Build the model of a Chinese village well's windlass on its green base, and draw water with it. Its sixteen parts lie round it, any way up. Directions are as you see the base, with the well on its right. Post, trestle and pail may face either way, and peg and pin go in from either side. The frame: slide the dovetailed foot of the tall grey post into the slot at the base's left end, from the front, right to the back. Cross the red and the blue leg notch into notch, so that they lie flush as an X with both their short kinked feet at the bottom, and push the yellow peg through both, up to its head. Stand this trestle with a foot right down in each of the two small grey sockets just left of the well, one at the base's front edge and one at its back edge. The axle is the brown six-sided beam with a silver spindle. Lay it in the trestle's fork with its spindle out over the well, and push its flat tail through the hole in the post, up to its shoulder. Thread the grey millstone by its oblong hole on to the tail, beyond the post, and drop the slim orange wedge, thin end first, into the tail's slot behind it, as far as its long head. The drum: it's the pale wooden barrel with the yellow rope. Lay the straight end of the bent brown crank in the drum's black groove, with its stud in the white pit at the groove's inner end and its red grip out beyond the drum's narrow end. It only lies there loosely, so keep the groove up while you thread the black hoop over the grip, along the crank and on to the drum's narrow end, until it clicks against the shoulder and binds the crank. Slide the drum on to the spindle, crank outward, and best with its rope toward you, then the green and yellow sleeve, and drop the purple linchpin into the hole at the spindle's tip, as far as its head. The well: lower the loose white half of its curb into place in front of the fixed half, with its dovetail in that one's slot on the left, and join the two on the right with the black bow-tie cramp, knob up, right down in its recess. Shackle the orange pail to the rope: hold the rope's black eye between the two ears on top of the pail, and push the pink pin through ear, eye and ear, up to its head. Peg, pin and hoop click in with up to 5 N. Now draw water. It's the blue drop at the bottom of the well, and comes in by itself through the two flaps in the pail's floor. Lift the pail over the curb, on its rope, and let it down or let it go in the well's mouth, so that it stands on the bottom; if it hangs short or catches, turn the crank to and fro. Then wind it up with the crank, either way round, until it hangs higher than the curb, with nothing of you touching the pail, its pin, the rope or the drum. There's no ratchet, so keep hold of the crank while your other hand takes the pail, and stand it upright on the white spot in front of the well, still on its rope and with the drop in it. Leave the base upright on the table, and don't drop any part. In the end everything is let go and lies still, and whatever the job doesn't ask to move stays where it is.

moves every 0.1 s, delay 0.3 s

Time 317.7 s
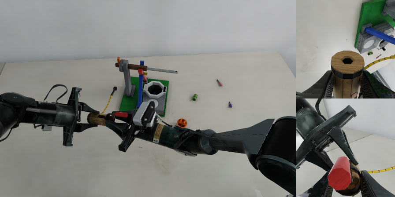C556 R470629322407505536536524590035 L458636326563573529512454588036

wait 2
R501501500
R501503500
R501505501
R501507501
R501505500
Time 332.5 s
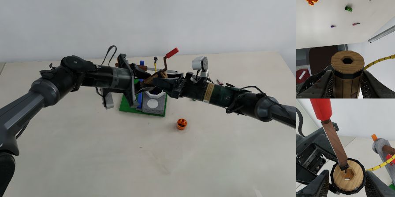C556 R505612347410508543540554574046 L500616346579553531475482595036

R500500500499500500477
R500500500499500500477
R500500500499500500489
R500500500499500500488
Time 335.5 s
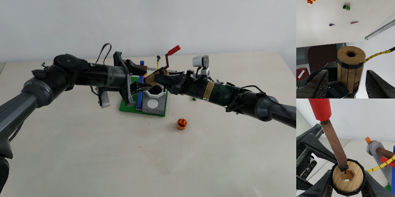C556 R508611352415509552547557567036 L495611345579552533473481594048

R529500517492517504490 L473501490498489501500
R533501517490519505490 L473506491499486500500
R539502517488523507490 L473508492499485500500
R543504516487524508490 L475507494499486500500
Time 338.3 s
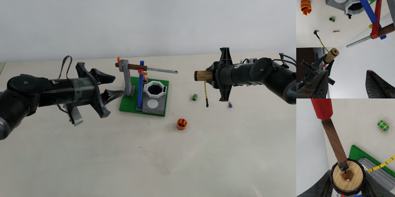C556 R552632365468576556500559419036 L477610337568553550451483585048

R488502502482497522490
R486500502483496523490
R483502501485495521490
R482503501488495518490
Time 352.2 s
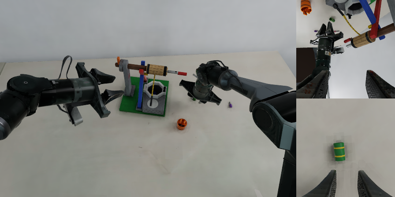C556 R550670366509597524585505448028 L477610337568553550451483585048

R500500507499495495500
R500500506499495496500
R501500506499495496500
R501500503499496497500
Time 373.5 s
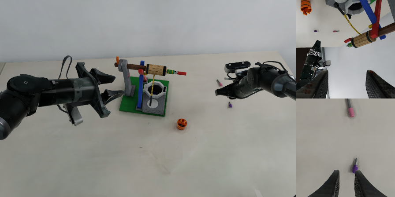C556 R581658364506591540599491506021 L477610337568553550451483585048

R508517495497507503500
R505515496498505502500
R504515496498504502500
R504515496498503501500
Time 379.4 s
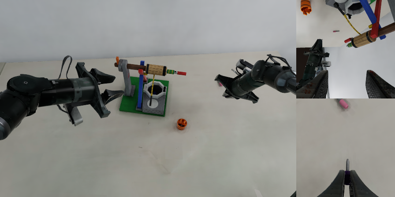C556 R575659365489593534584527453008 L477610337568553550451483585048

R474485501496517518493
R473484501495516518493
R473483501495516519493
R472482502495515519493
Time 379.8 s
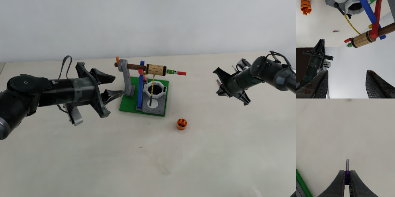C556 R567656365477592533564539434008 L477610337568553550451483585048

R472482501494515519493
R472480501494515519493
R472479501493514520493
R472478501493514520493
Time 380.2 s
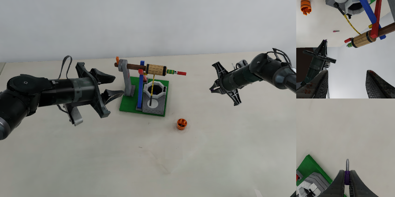C556 R561653366468589533544545422008 L477610337568553550451483585048

R472477501493513520493
R472477501492513520493
R472475501492512520493
R472474501492512521493
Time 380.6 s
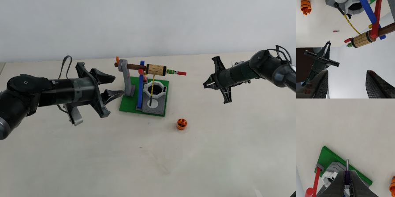C556 R552647367455583533517544412008 L477610337568553550451483585048

R471474500491511521493
R472472500491511521493
R472471500491510521493
R472470500490509522493
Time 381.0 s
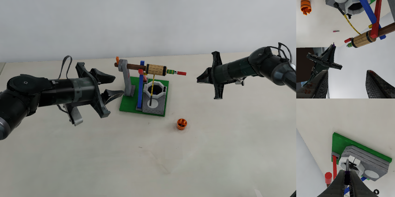C556 R545642368446577534497539408008 L477610337568553550451483585048

R473469499490509522493
R472469500490508522493
R471469500489508522493
R472474501491506519493
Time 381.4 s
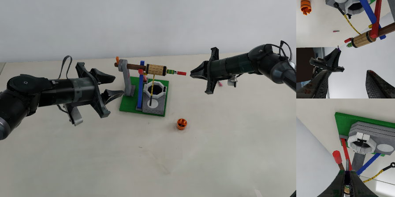C556 R537634369434566535475524406008 L477610337568553550451483585048

R476481501493504515493
R479487501494502512493
R483492501495501510493
R486498500496500507493
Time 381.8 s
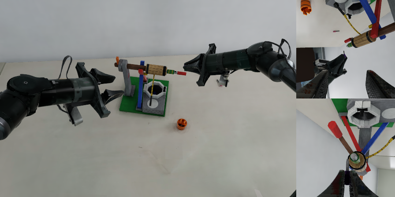C556 R530627371426557536463510408008 L477610337568553550451483585048

R489501499497500505493
R490504499498499503493
R491505500498499503493
R492505500498499503493
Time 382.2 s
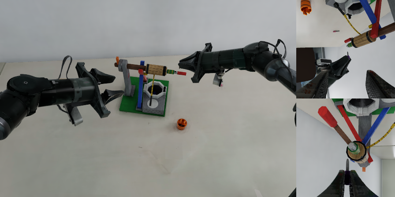C556 R526625371423553535460504408008 L477610337568553550451483585048

R493503499
R495500499
R495499498
R496499498
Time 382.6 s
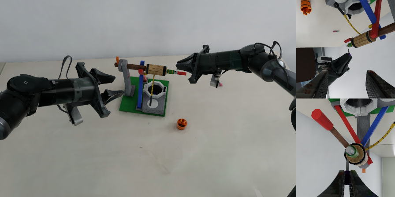C556 R525627372422552535460501408008 L477610337568553550451483585048

R496500498
R496500498
R497500498
R498500498
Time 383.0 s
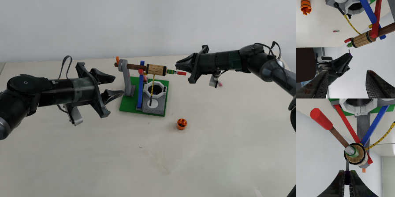C556 R524627372422551535460501408008 L477610337568553550451483585048

hold
hold
R500502498
R500504497
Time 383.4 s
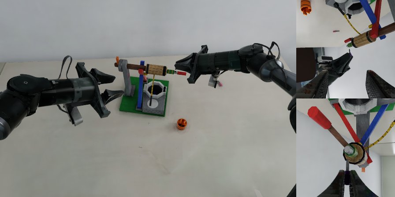C556 R523627372421551534460501408008 L477610337568553550451483585048

R500504497
R500503498
hold
hold
hold
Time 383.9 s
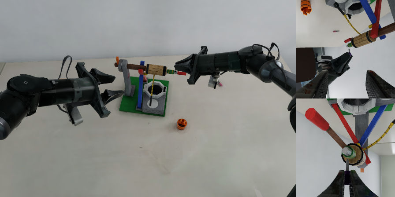C556 R523627371421551534461501408008 L477610337568553550451483585048

R501502500499500499493
R502503501
R502504501
R501505501
R502504501
R501504501
R501506501
R501508501
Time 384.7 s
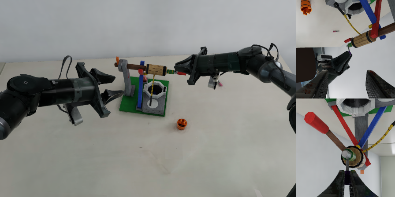C556 R523628371421551533461500408008 L477610337568553550451483585048

R501510501
R501511501
R501510500
R500507500
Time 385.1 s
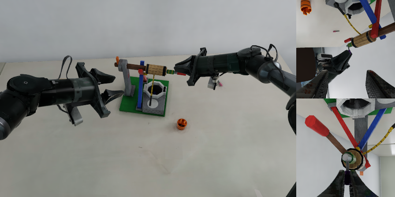C556 R523630371421551533462501408008 L477610337568553550451483585048

R500504501
R500503501
R500502501
hold
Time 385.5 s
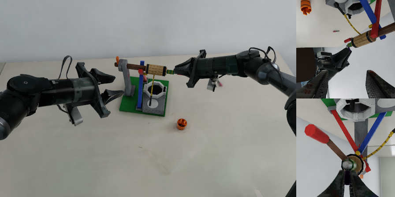C556 R523632371421551533462500408008 L477610337568553550451483585048

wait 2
R500501500500501499514
R500501500500501499509
R501501500500500500505
hold
R502499500
hold
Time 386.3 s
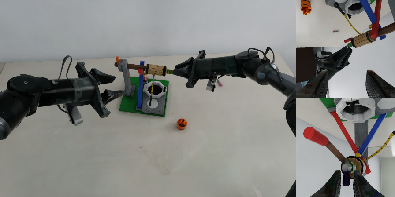C556 R523633371421552533461500408017 L477610337568553550451483585048

R509492496 L500505498500501504500
R517485492 L501510496500502508500
R530485497497505498500 L499517494501503514500
R539488503494510496500 L498521494503504518500
R533493504494510496500 L498516496503503515500
R532503509494512496500 L497514497504503515500
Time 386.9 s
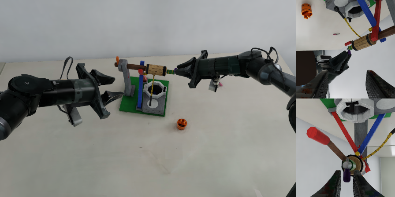C556 R526631371421552533461500408017 L476612336566557549452482586048

R533509513495514495500 L496514498505503516500
R531511515495514495500 L496512498506503515500
R534517515495516495505 L496510500507504516500
R536522515494516495505 L496508501508504516500
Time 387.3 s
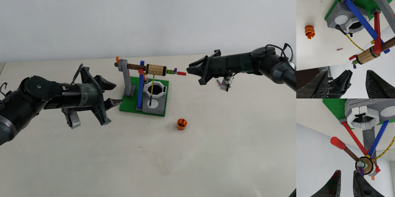C556 R536631372428558537451495413017 L476617335557567548460472587048

R534524514494516495500 L496507501508504515500
R536527514493517495500 L497504504510505514500
R537528513493517494500 L497503505511505514500
R536527512494516495500 L498503506511505513500
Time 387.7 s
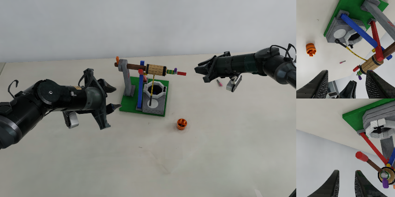C556 R547637377438564545436493423021 L474621334546574550471460587048

R538527510495517495500 L498502507511505513500
R539527510495517495500 L499501508512506512500
R538526509495517495500 L500501508512506511500
R539526509496517495500 L501501508513507511500
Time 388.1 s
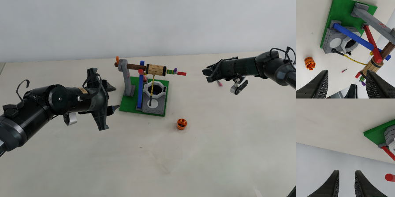C556 R557646381450571551424492436021 L473622336538574555482448583048

R540527509497517495500 L503500508513508511500
R540527508497517495500 L503500509514508511500
R538530508498516495500 L504500510515510511500
R536532507498515495500 L505500510516511512500
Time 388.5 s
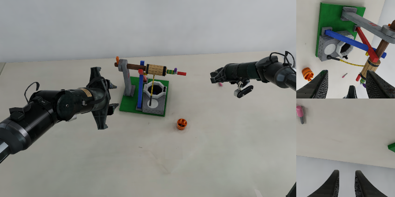C556 R566653384462575554414493449021 L473622338534572560492438578048

R528526506499511496500 L505501509514510510500
R521524505500509497500 L506502509515510511500
R516524506500507498500 L507504510517511512500
R511517504500505498500 L508504510519513514500
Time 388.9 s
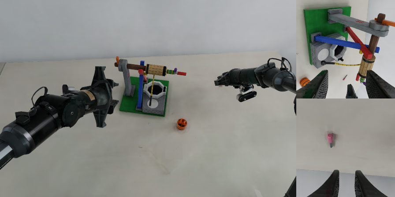C556 R577663387475578557407497463021 L474621341532566568506427568048

R508509502500503499500 L508503509520514514500
R506501502 L509501507520514514500
R505499502 L511500506520514514500
R505499502 L512500504520514515500
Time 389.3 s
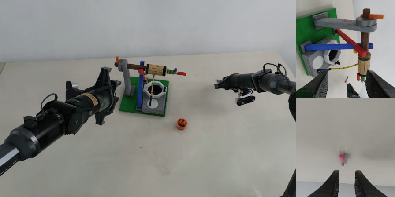C556 R581670388480579558405498469021 L475622344532558575522418554048

R505499501 L513499502521514515500
R504500501 L513499500520513513500
R502500501 L513498499520513512500
L514498496521513513500
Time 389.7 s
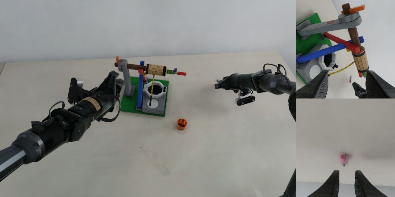C556 R581670388480579558405498470021 L477621346536546581544415528048

L516497494521514513500
L518498493521514514500
L519499493521514514500
L522503493520515514500
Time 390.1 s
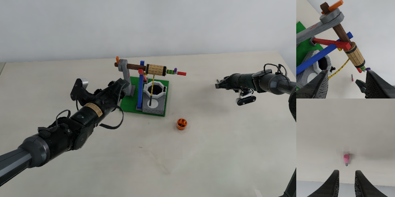C556 R582670389481579559404499471021 L480621345541535584555417508048

L524506492519515515500
L528510493518515515500
L531513493518516516500
L533518494517516516500
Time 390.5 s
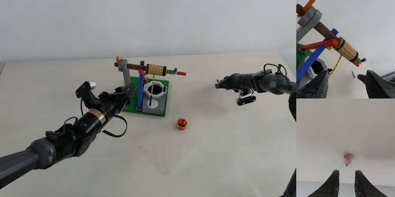C556 R582670389481579559404499471021 L485621344548524584566427483048

L534521494516517516500
L536524495516517516500
L538525496515517515500
L530517496512513510500
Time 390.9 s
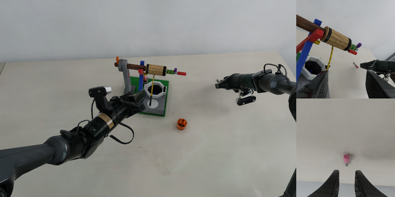C556 R582670389481579559404499471021 L494628343558521578574447459048

L528518495511512509500
L530522494512513510500
L527519494510512508500
L527522492510513508500
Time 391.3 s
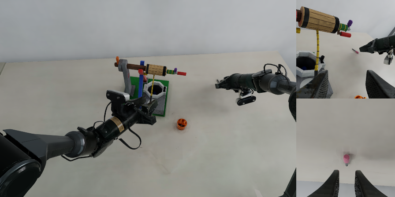C556 R582670389481579559404499471021 L502636342565523572574462445048

L529526490511514509500
L527524491511513508500
L526526489511514507500
L526528488511514506500
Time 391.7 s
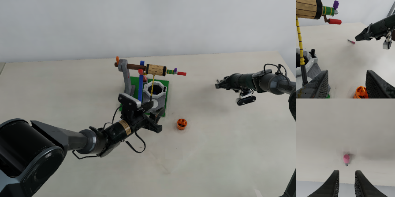C556 R582670389481579559404499471021 L509644341571524566570475433048

L526528488510514506500
L524527488509512505500
L521523489508510504500
L518519491507509502500
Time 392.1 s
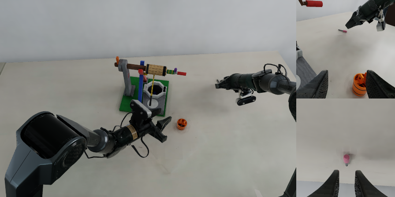C556 R582670389481579559404499471021 L515655338577526558563488423048

L515515492506508501500
L512508494504506500500
L511507494503505500500
L510506495503504499500
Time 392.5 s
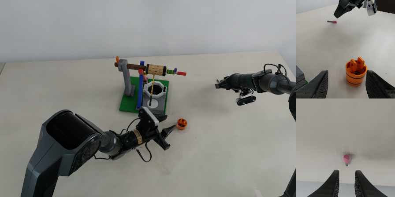C556 R582670389481579559404499471021 L520664336580527553556496417048

L510507496503504499500
L510507496503504499500
L510506496502503499500
L509506495502503499500
